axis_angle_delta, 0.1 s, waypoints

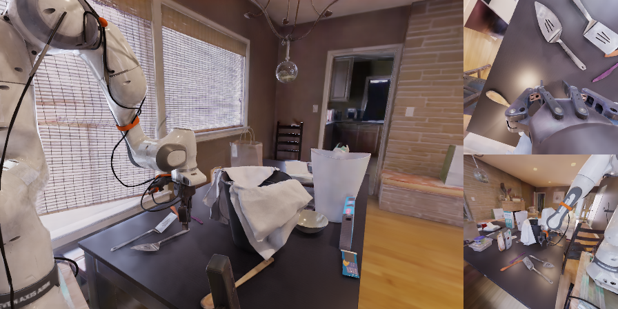R 437 46 111, 0 -1 -100, 70 72 0, 50. Camera 14 -598 537, 70 69 -21, 70 -71 2

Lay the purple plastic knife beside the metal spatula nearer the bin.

position: 3.0 5.2 0.6; rotation: -0.07 -0.05 -1.00 11.3; gripper: 5.1
